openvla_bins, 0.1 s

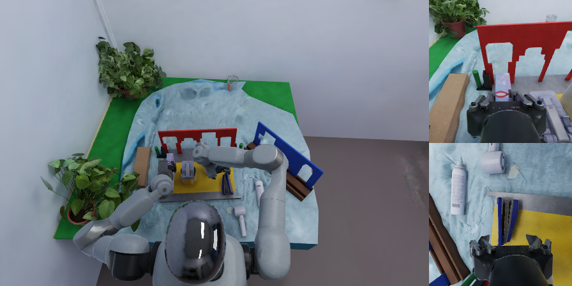R 46 189 1435, 32 46 83, -93 32 18, 82. L -246 103 1403, -5 -29 96, 100 -1 5, 32. Camera 1397, 1 -55 -84

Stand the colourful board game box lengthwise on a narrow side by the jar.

128 128 128 128 128 128 205 128 127 130 128 128 128 0
